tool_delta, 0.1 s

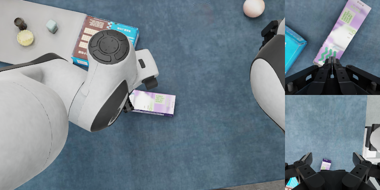R 250 588 199, 3 100 -3, 14 -3 -99, 85. L -54 813 215, 0 100 0, 38 0 -93, 2. Camera 897, 0 97 26, 100 0 0

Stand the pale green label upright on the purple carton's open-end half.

L508497513500500507498
